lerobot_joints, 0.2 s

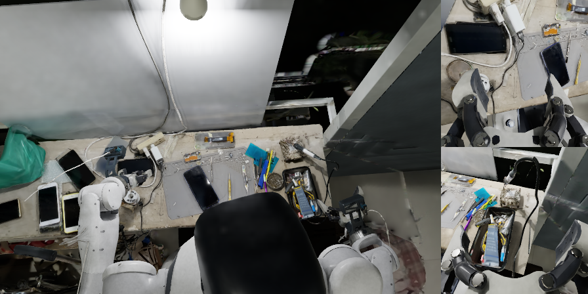R joints -157 -82 130 -132 -64 -36 -2, 247 -347 202, 93 24 -27, 26 -97 2, 126. L joints 106 -64 -101 -121 42 8 -76, 369 299 163, 49 -27 -83, 0 -95 31, 84. Camera 33 38 1364, 32 -2 -95, -8 -100 -1
{"right_j1.pos": -157.2, "right_j2.pos": -82.5, "right_j3.pos": 129.5, "right_j4.pos": -131.6, "right_j5.pos": -64.3, "right_j6.pos": -35.7, "right_j7.pos": -1.5, "right_grip.pos": 100, "left_j1.pos": 106.5, "left_j2.pos": -63.7, "left_j3.pos": -100.8, "left_j4.pos": -121.0, "left_j5.pos": 41.6, "left_j6.pos": 8.2, "left_j7.pos": -75.7, "left_grip.pos": 67}

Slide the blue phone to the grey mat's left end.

{"right_j1.pos": -157.2, "right_j2.pos": -82.5, "right_j3.pos": 129.5, "right_j4.pos": -131.6, "right_j5.pos": -64.3, "right_j6.pos": -35.7, "right_j7.pos": -1.5, "right_grip.pos": 100, "left_j1.pos": 100.1, "left_j2.pos": -62.9, "left_j3.pos": -91.3, "left_j4.pos": -118.9, "left_j5.pos": 44.7, "left_j6.pos": 18.5, "left_j7.pos": -78.6, "left_grip.pos": 67}
